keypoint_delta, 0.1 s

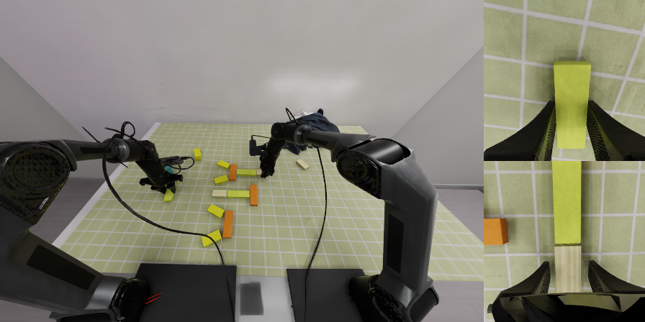R 101 486 393, -18 98 1, 2 0 100, 45. L -293 487 293, 0 100 0, 99 0 14, 28. Camera 504, 1 73 68, 100 -1 0

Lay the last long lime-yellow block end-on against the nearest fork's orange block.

R501488500500500494501501503 L501489500473500495527500503
